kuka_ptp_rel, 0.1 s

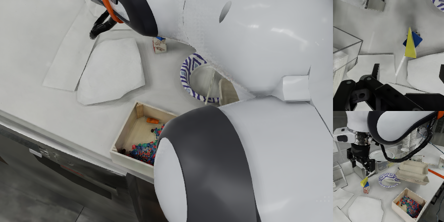R joints 8 30 20 -87 -21 127 -61, 693 292 182, 25 0 -97, -96 -10 -25, 88. Camera 91 133 799, 47 10 -88, 20 -98 0

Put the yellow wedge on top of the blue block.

PTP_REL {A1 0.08, A2 -0.01, A3 -0.03, A4 0.05, A5 0.02, A6 -0.06, A7 0.02}
GRIP(88.2)
